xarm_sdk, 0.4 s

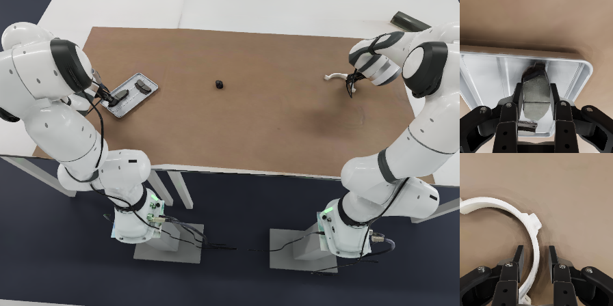R 617 -491 20, 34 15 -93, 40 -92 0, 30. L 424 587 25, 33 -19 -93, 51 86 0, 34. Camera -285 29 969, 45 2 -89, 6 -100 1
right.set_servo_cartesian([617.5, -490.9, 20.2, -179.9, -22.1, 23.6])
right.set_gripper_position(290)
left.set_servo_cartesian([423.7, 587.4, 25.4, 179.8, 22.2, 149.3])
left.set_gripper_position(328)

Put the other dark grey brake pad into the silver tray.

right.set_servo_cartesian([617.6, -491.1, 20.3, -180.0, -22.1, 24.0])
right.set_gripper_position(3)
left.set_servo_cartesian([427.7, 589.4, 24.4, 179.9, 22.1, 149.3])
left.set_gripper_position(459)
